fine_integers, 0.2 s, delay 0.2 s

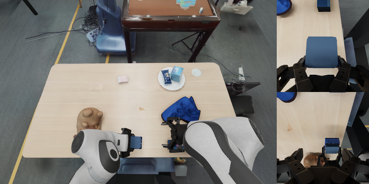R 387 -128 210, -3 57 -82, -100 -5 0, 85. L 339 24 100, 2 -50 -87, -100 -5 0, 60. Camera 349 -18 794, 39 4 -92, 8 -100 -1
38716,-12829,20965,-19222,18359,6076,8497,33856,2393,9974,19777,-18900,5266,5995

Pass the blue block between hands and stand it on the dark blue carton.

38816,-9695,17368,-19237,18341,6054,8455,37291,-727,11520,19758,-18905,5213,1991
